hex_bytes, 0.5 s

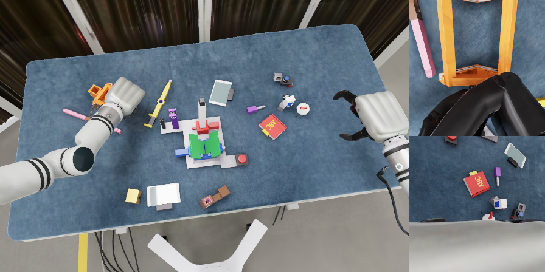R 335 583 273, -51 83 24, -22 -39 89, 84, tips -24 79 127, -34 149 136, -30 86 77, -42 86 60, -61 81 54. L -221 712 362, -2 100 0, 48 1 88, 17, tips 9 95 108, 32 112 139, 31 83 84, 45 84 67, 61 81 58. Camera 760, 0 93 36, 100 0 0

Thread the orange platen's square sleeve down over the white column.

8008008008008008002338008008008008008008008008008008008008008008004EF78250188681FA54FFF800800800800800800800800800800800800800800800
